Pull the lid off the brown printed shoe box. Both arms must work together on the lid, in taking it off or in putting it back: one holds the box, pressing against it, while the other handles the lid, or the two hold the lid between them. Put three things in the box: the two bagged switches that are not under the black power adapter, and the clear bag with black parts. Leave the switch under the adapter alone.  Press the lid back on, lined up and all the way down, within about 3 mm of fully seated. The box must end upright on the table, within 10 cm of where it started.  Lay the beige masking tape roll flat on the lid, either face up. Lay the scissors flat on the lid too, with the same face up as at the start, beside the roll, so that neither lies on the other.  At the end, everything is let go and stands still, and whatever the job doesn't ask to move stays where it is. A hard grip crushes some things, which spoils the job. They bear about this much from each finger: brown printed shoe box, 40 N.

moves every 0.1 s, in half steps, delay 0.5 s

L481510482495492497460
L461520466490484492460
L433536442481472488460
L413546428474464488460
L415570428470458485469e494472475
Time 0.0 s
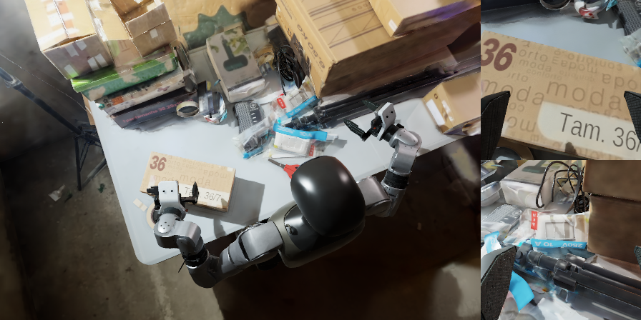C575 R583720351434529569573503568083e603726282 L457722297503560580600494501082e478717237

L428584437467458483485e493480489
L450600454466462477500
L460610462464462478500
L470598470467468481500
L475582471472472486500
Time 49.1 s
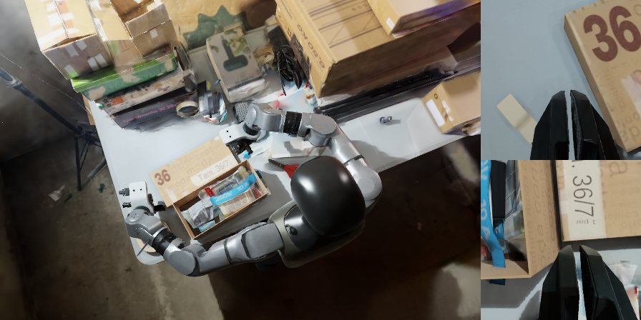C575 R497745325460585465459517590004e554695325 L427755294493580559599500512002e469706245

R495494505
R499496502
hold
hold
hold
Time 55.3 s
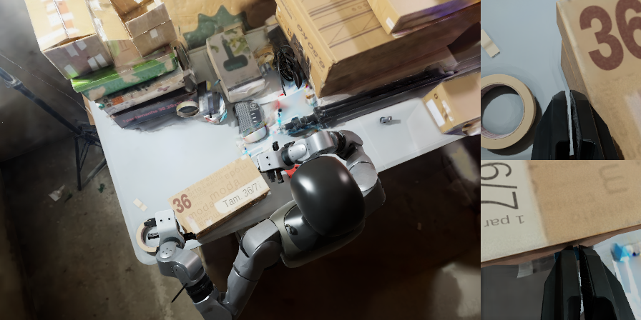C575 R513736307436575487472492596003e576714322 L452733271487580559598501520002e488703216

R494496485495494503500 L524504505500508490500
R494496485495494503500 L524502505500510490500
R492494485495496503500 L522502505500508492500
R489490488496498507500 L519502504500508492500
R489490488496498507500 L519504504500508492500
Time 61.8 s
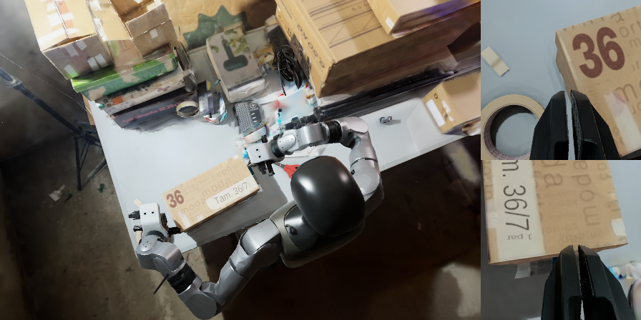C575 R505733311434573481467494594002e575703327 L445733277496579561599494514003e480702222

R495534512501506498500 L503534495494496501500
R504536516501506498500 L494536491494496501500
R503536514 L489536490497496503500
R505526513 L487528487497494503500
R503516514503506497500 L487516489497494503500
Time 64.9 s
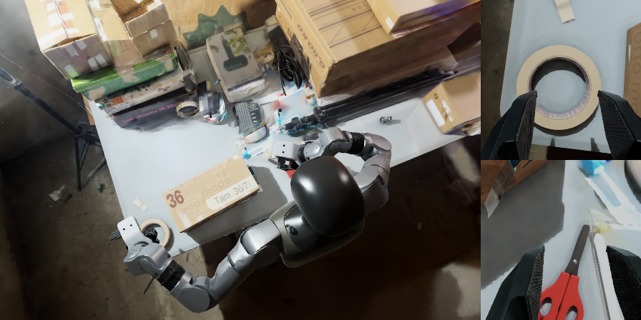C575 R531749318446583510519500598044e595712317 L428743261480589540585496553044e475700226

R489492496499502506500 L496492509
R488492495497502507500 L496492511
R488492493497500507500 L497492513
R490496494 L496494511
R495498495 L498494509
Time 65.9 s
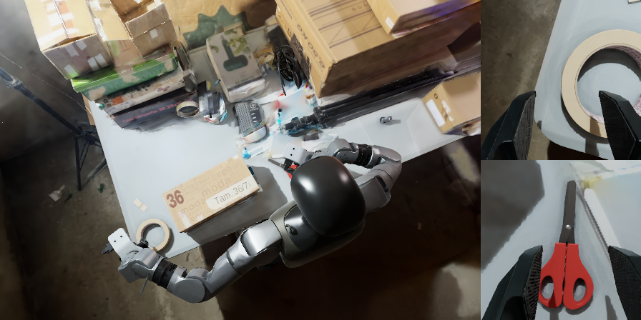C575 R538756319452585521539499592046e602715309 L420752254475591532578499563044e473702230

R499546494500502500500 L499534506
R500562498 L499550506
R501564506 L501558498
R501542506 L503556493
R501520506 L503554493
R502506501 L501536494
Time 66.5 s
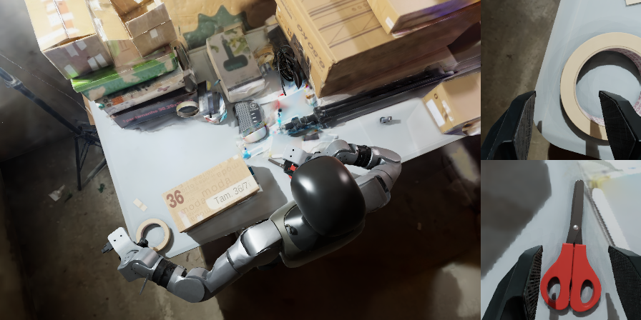C575 R538756317451585519538501593046e602716309 L420752255475591532578499562044e473702230

R504506499 L503522493
R506506499500500498460 L503510493
R506508499499500496460 L501506498
R506508501499500496469 L503506497498500499460
R508508500499500496480 L503506497498500499460
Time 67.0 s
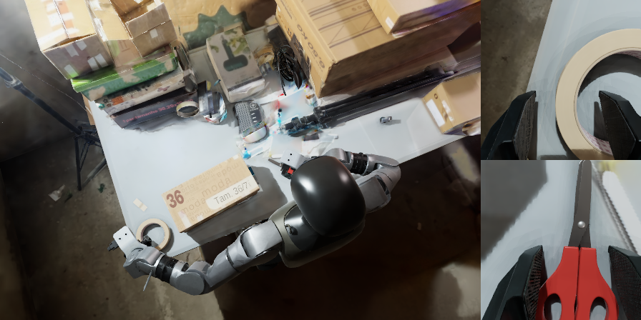C575 R537766317450584521539500592046e602719305 L420763257475591534578498562044e473708234

R508508500499500496480 L502504500498500499469
R508508500501500496480 L502504500500500500483
R508488500 L502504500500500500484
R509468502 L502504500500500500484
R504448507 L502484500
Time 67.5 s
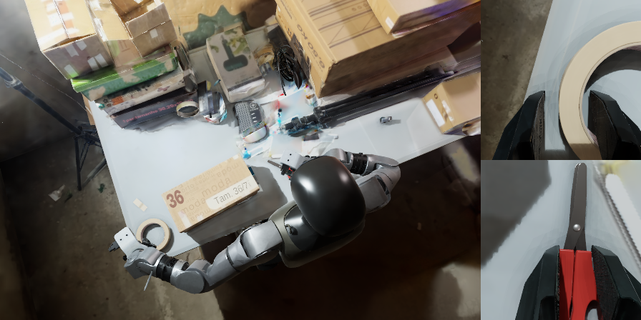C575 R537766317449584520539501592021e602719305 L420764256475591533578499562024e473708234

R487434515 L502466500
R490454511 L501438504
R495476503 L493414512
R498490500 L492404516507502503490
R497492503 L493404516506500501490
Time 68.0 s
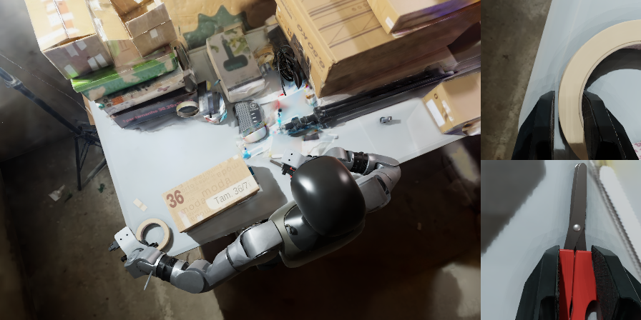C575 R538764317453585521539499592021e602718305 L420764256475591532579499562017e473708234

R497494503 L495434515506500501490
R497494503 L497464515
R497494503 L498486511
R497496503 L497490507
L497490507
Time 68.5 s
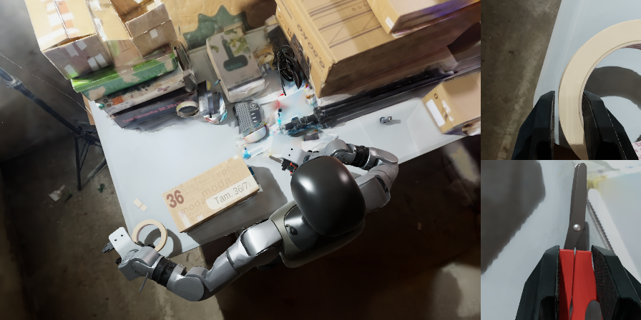C575 R537758319452585520539500592021e600717308 L420752254475592530578501562017e473702231

L497490507
L497492505
L499494502
hold
hold
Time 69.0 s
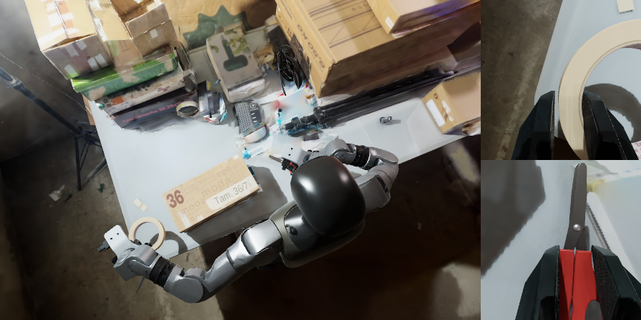C575 R537757319451585521539500592021e600717309 L420747255476592531578500562017e472699230

hold
hold
R480480501499490504490 L511484512500508500490
R459458501500478508490 L523468521500516500490
R434432501501460512490 L543446541500528500490
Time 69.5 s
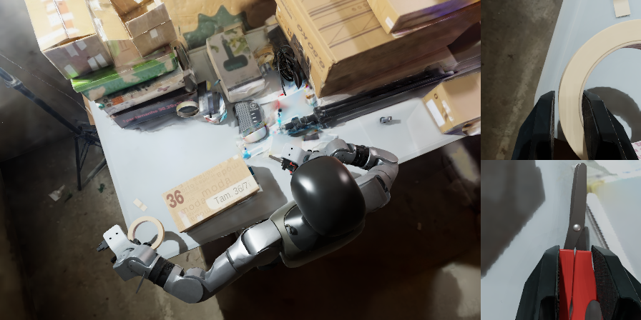C575 R537757319451585521539500592021e600717309 L420746256475592532578499562017e472698230

R421418496499450515490 L557430557502536500490
R408418485498444511490 L571432574504544501490
R404426475497444507490 L581442582504546501490
R400454450497444495490e384438548 L590468586504546499490
R397476436501448485490e369434529 L592488583502546500490
R401496427504456481490 L580504569500538500490
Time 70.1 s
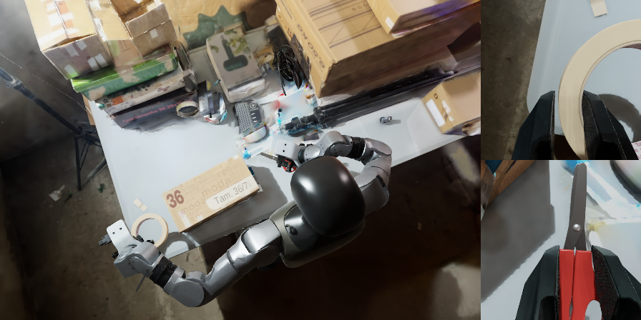C575 R528748320443581515524499597021e593713316 L424740259479592533585500553017e473696228

R407506427503462479490 L566512554498530499490
R431514453504474483490 L543522533498518499490
R451518477505484488490 L526532516497510497490
R475528498503496495490 L511536504
R486532503e493500497 L506536501
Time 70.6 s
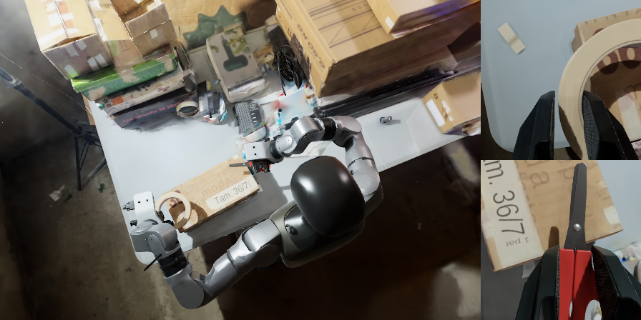C575 R504733310440579487478500598021e569701327 L442730277492591541598499520017e472693229

R494530508e502504501 L502530500
R497528505 L500526500
R495514503 L498518500
R496504507 L498510500
R496498507 L496504499
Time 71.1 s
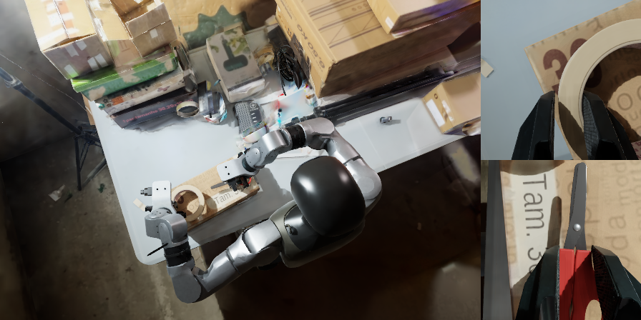C575 R492735299451585478461502592021e551695324 L449734284497592540600499508017e471695231

R496498507 L496504499
R496498507 L498504499
R496498507 L498504499
R497498507
R497498505
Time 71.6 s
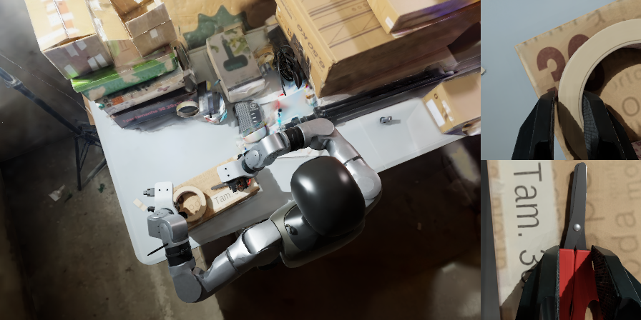C575 R492740299451585478461502592021e552696324 L450738284499592540600498507017e471697231

R499498504
hold
hold
hold
hold
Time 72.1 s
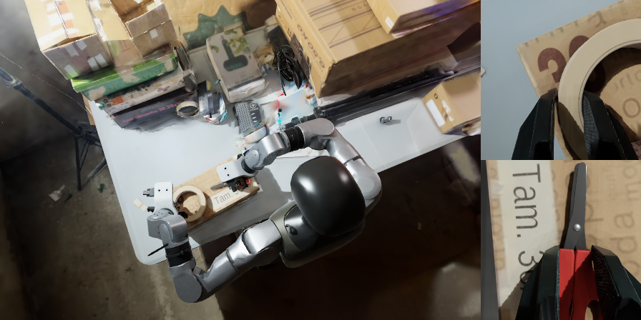C575 R491740299451584478461502592021e552696324 L450739284499591541600498508017e471697231

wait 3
R500500498500500500514 L500500498500500500518
R500500498500500500514 L500502498500498500518
R500500498500500500512 L500502500500500500514
R499500496
R500474498 L501470504
R502448500 L499444502
R520428508 L480422492
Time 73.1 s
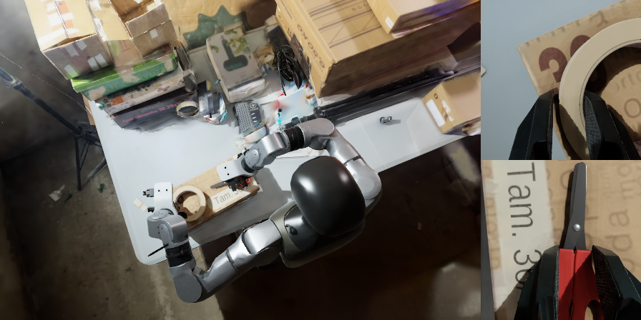C575 R491740300451585479462501593027e552696324 L450739284498591540600498509025e471697231

R541424517 L466416485
R551434523 L450424481
R550446519 L447432484507498504500
R533470509e532468513 L463456490505498503500
R516486500e518476506 L479474499
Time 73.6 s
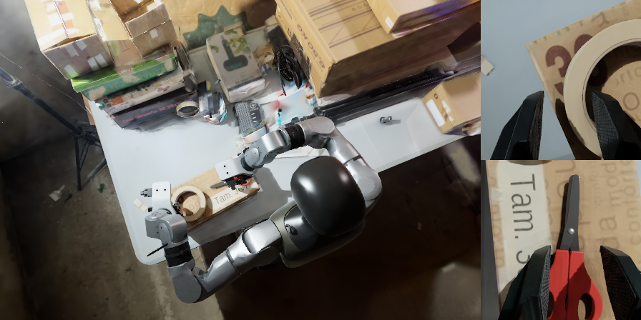C575 R491735301450585481462499593034e552693324 L449734283498592539600499508033e471694231

R504500493 L492490502
R503506493 L496494501
R501504498 L498496500
L498496500
hold
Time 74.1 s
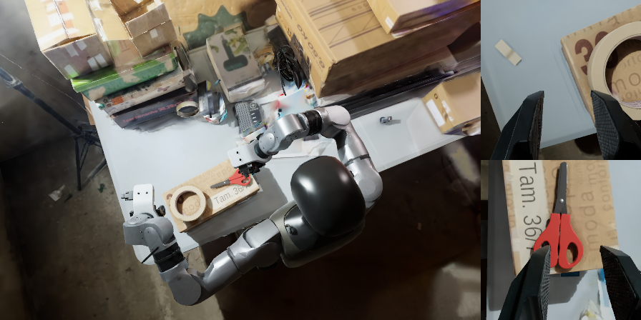C575 R499722306450584481463498593034e558686328 L441722279498592539600499509033e471686231

hold
hold
hold
hold
hold
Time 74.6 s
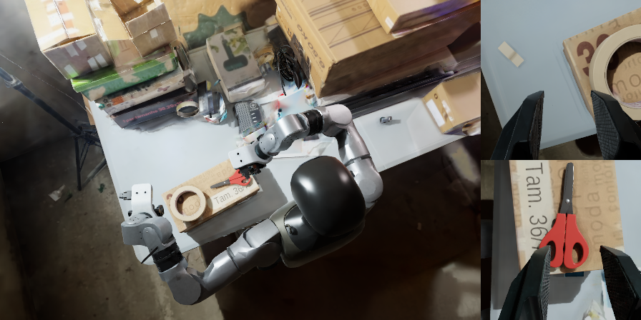C575 R500723305451585480462500592034e559684328 L441721279497592540600499509033e471685231

hold
hold
hold
hold
hold
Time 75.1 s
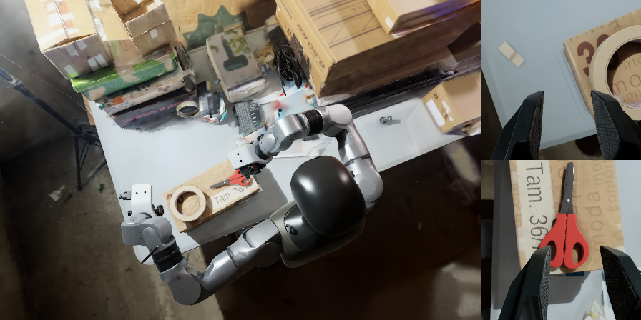C575 R500723305451585480462500592034e559684328 L441721279497592540600499509033e471685231

hold
hold
hold
hold
hold
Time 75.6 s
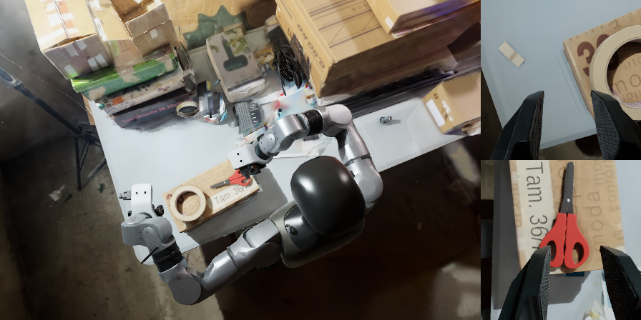C575 R500723305451585480462500592034e559684328 L441721279497592540600499509033e471685231

done
